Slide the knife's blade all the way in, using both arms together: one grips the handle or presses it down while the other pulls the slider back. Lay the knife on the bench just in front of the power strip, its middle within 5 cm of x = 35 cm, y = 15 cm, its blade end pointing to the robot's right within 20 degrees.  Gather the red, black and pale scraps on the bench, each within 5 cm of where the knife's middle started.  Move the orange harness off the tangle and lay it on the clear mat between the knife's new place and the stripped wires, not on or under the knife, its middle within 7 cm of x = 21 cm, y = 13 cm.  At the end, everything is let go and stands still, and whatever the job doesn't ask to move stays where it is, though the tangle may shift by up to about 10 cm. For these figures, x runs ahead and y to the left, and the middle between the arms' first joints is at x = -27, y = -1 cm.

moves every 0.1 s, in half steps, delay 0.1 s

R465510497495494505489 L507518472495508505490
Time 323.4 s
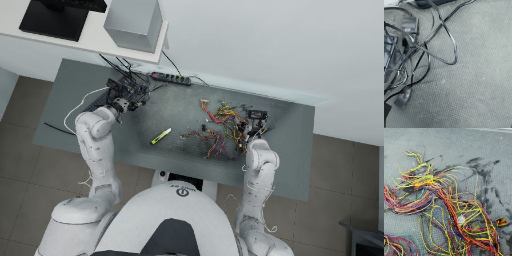C582 R571675290506557582600501491121e561668167 L428672320538559572589498454120e403661200

R430520496490488510490 L512536447489514508490
R393526495485480515479 L517560415484520513477
R374532493483476518484 L524572395481526518482
R366534492481476518476 L526578385479528518473
R366536492479476518483 L526578387479530518482
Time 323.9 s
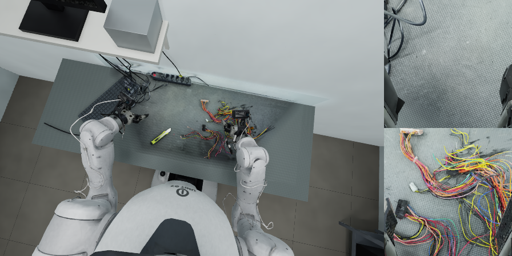C582 R545682288486568572599514507091e557669171 L433686299542572555579501438088e399658189

R366534494482476520476 L524580385479530518474
R368534492482476520483e486502533 L524576385479528518482
R365536490481476518476e489502539 L530578404483524516478e472472465
R370536492481474516484 L538580425484520513487e476482482
R367536490481474518476 L536572456489512506493
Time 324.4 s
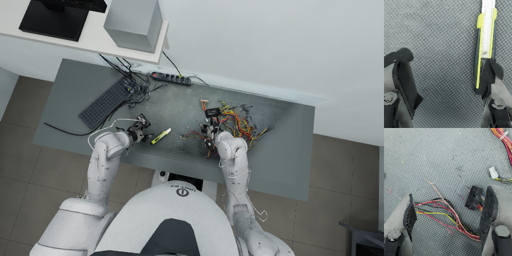C582 R510692285459574553591533524054e551670180 L439706274540585533563501422052e395654179

R368534492481476518483 L535558483
R365536490479476518476e472494553 L520532496
R367534490479476518484e475490556 L510510498
R372536491481476516477
R368534492481476518484
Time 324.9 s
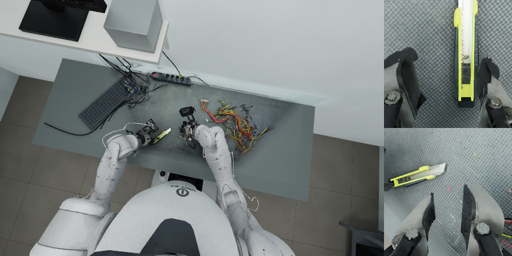C582 R476701282437573528577553535018e542668191 L443713272541586531561499421051e395654178

R383548479485480515482
R401560467488484511490 Le489496504
R435560460493492504500e490498502 Le489496504
R462548465e504504491
R488532480
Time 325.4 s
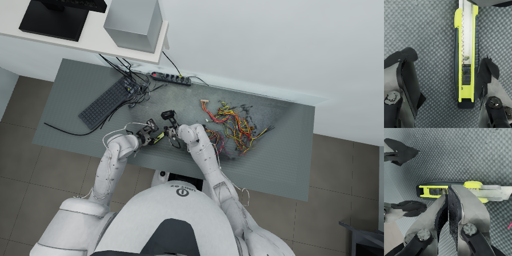C582 R454713276429568516568562538000e534666197 L444713272541586531561500421051e394653179

R498516490
hold
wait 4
R500506500 L500504502
R500512502 L498508502
R500514502 L498508502
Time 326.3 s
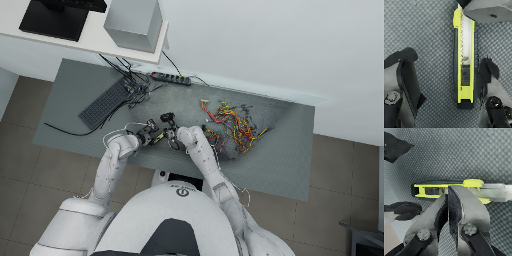C582 R454716275429569515569562538000e534667196 L444714272541586531561499421051e394653179

R499512504 L496510503
R497510505 L499510504
R497508505 L499510504
R497508505 L499508504
R497510505 L498510502
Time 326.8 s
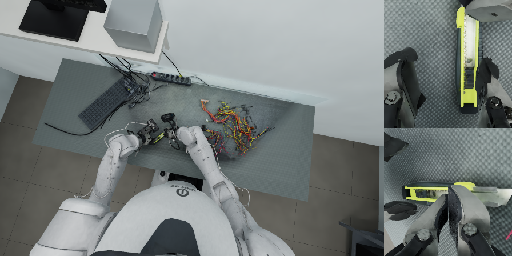C582 R454720275430569515569562538000e535666197 L443717272541586531561499421051e394654179

R495510505 L498510502
R496506503e508498511 L498510502
R496504503e510498510 L497510505
R502506502 L499508504
R502508500 L498504502
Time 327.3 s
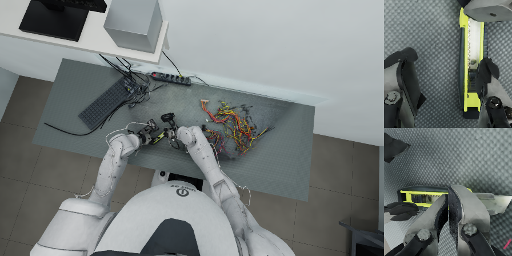C582 R453721276429569515569562538000e535666199 L443719273541586531561499421051e394654180

R500508500
R500510500
R500500500 L500500500
R500500500
hold
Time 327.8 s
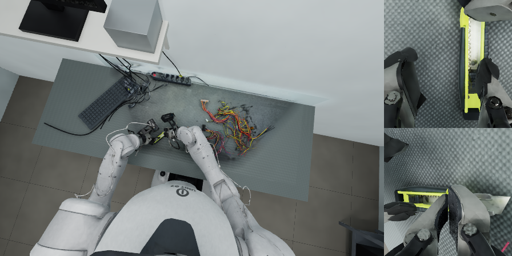C582 R453722276429569515568562538000e535666199 L443719273541586531561499421051e394654180

hold
R500504500
R500506500
R500506500
R500506498
R502506498
R502506498
R500506498
R500506498
R502506498
R502506498
R500506498 L498506500
R502506498 L496510499500498500500
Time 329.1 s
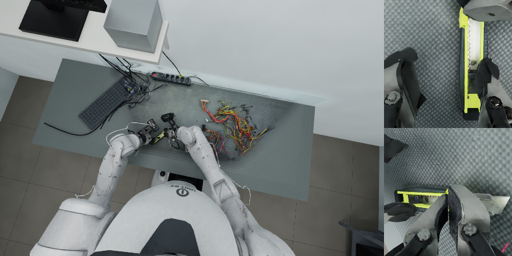C582 R453722276429569515568562539000e535666199 L443719273541586531561500421051e394654180

R502506498 L493512497
R500506498 L495510497
R500506498 L498512498
R502506498 L498514498
R502506498 L498512498
